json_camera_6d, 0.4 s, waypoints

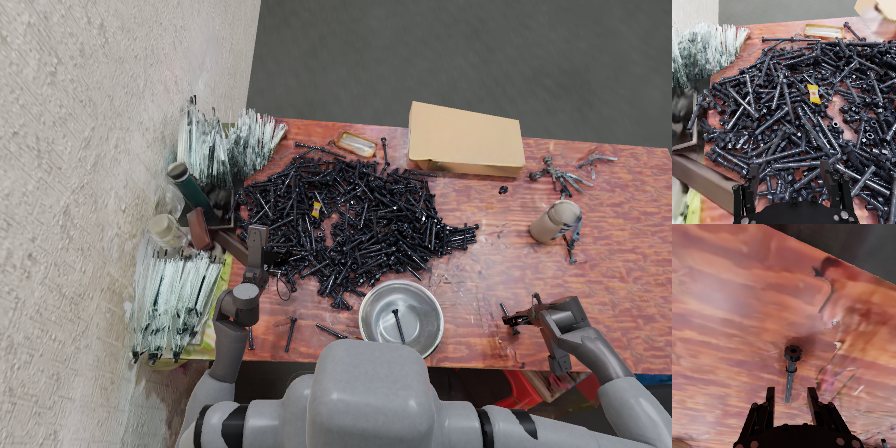R 501 263 1183, -6 21 98, -95 28 -12, 36. L -173 68 1187, 17 -45 88, 98 14 -12, 70. Camera 1217, -1 -45 -89
{"right": {"position": [0.501, 0.263, 1.183], "rotation": [0.301, 0.936, -0.180, -0.951, 0.283, -0.123], "gripper": 0.036}, "left": {"position": [-0.173, 0.068, 1.187], "rotation": [0.069, -0.881, -0.468, 0.984, 0.138, -0.116], "gripper": 0.070}}

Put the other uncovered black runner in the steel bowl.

{"right": {"position": [0.501, 0.275, 1.201], "rotation": [0.300, 0.936, -0.184, -0.952, 0.281, -0.122], "gripper": 0.019}, "left": {"position": [-0.173, 0.068, 1.187], "rotation": [0.069, -0.881, -0.468, 0.984, 0.138, -0.116], "gripper": 0.070}}
